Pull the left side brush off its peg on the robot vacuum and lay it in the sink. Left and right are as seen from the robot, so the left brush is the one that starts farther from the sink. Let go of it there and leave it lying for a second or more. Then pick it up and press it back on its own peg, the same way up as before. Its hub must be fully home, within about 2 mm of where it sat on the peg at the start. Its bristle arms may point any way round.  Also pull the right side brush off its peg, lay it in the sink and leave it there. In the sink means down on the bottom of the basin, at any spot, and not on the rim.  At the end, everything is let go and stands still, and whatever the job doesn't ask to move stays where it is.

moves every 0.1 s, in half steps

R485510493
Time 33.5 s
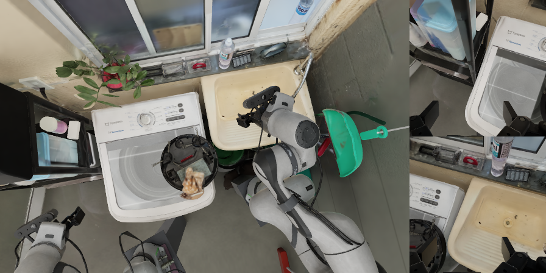C582 R544727312475588540587503548088e605680174 L377731213479590537587499550088e467678094

R473518485499498497500
R443538469497494495500
R418550456496492494500
R392566445494488492500
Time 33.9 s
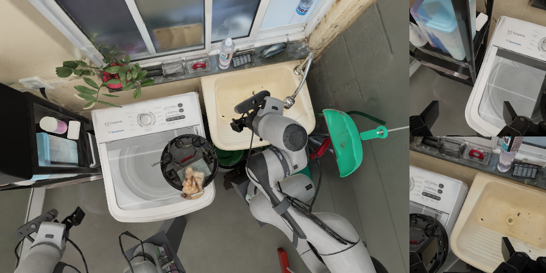C582 R538732307477590537586500552088e606679175 L377731213479590537587499550088e467678094

R379574439494486492500
R373580437491482489494
R371584437489482488494
R369584438488480486490
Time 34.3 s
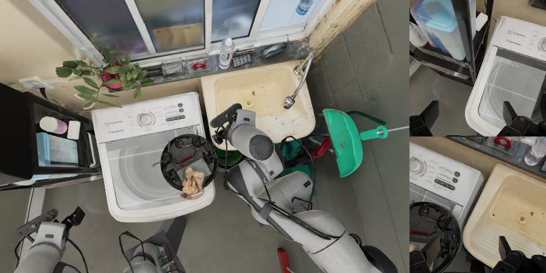C582 R520744297480593532580496560081e607674181 L377731213479590537587499550088e467678094

R369586438488480486495
R366586439487480483490
R363584438487480483494
R358582439484480484490
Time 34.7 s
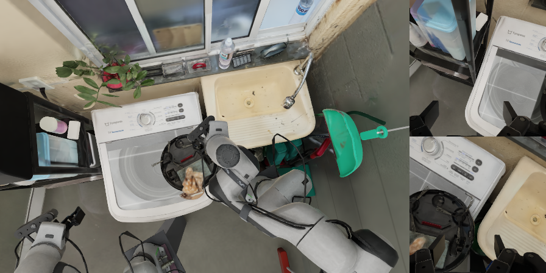C582 R504757287486595527572491569070e600664193 L377731213479590537587499550088e467678094

R354582437484480484495
R352584437482480484491
R351586434482482484495
R352590437484482486495
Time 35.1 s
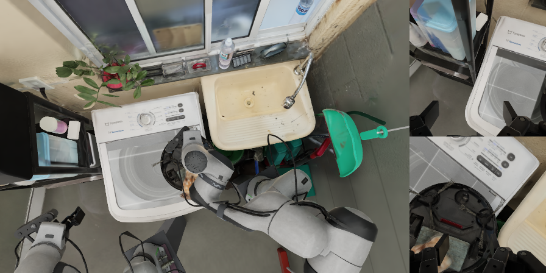C582 R486769277491598520563490577060e584655208 L377731213479590537587499550088e467678094

R353594441485484487500
R364604451489488488500
R372612460490490491500
R393614473491496495500
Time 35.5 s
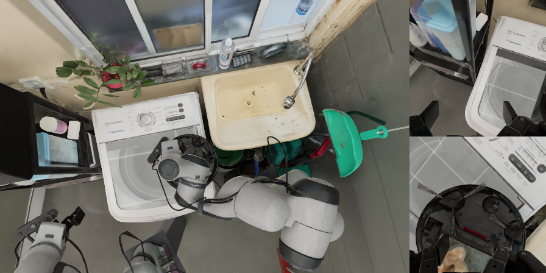C582 R471781269496598517556488582060e567652223 L377731213479590537587499550088e467678094

R409614483492500497500
R430602494494502500500
R445588501494502500500
R460566506
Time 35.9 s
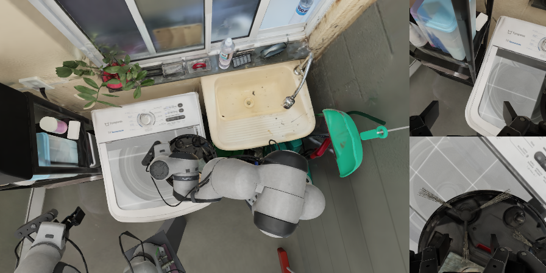C582 R462798266498599514555490583060e551656241 L377731213479590537587499550088e467678094

R469548511
R475526511
R480510508
R483500507
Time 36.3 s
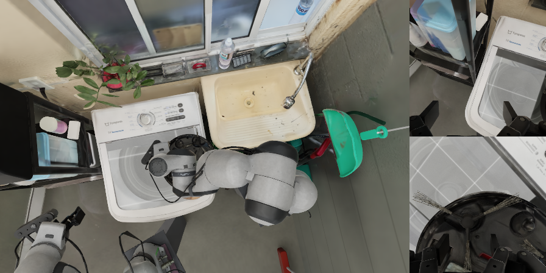C582 R460803266498599512555491583060e547659247 L377731213479590537587499550088e467678094

R485496508
R487496506
R487496506
R490498505
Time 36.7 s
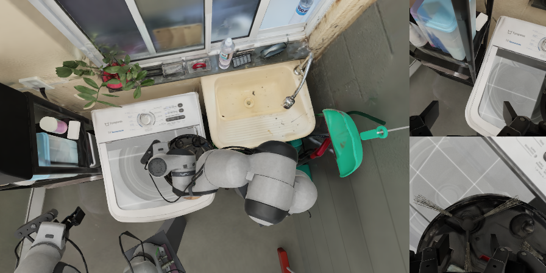C582 R459803267498599513556491583060e547659247 L377731213479590537587499550088e467678094

R492500504
R496502501
hold
hold
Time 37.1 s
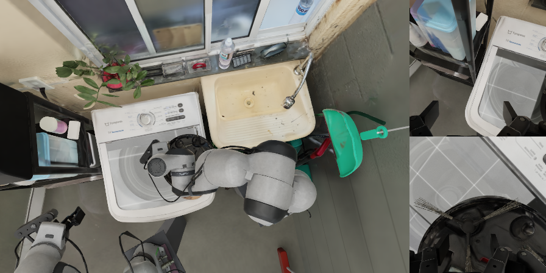C582 R458803267497599513556491582060e546659248 L377731213479590537587499550088e467678094

hold
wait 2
R500512500
R498522499
R496530499
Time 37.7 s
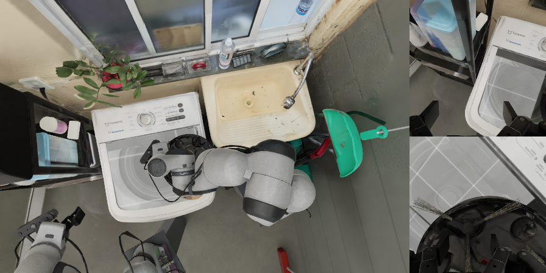C582 R458804267497599514556490582060e545660248 L377731213479590537587499550088e467678094

R497530497
R494526498
R496522501
R496520501
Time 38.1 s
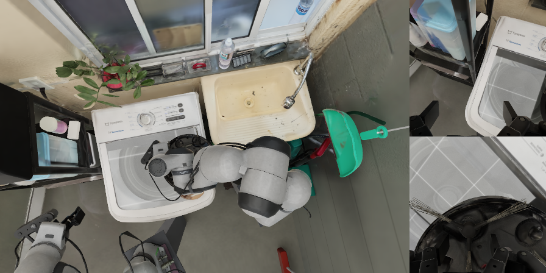C582 R458808267497599513556490583060e543661251 L377731213479590537587499550088e467678094

R496520501
R496520501
R496514501
R496508499
